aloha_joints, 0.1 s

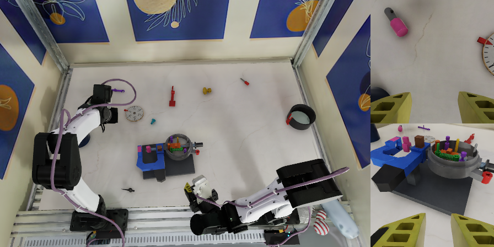R joints 102 83 21 15 65 44, 100 -27 93, 83 46 -31, 48 -87 1, 22. L joints -5 95 59 -24 -14 -3, 399 316 87, 50 21 -84, 10 -98 -19, 42. Camera -175 -7 977, 51 0 -86, -3 -100 -1
[-0.079, 1.657, 1.032, -0.416, -0.245, -0.054, 0.46, 1.778, 1.442, 0.361, 0.258, 1.138, 0.775, 0.23]

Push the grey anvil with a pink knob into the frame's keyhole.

[-0.040, 1.742, 1.039, -0.242, -0.336, -0.259, 0.47, 1.778, 1.442, 0.361, 0.258, 1.138, 0.775, 0.23]
